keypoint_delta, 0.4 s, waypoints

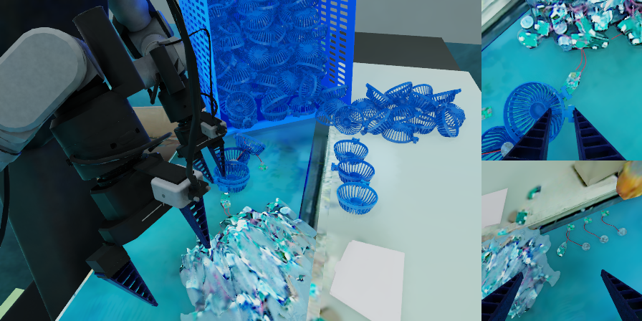R -76 400 353, 47 85 -25, -55 7 -83, 103. L -54 551 765, 42 85 -32, -77 14 -62, 31. Camera 599, 0 55 83, 100 0 0

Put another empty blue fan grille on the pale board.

R500500500 L501501500523496519476505480
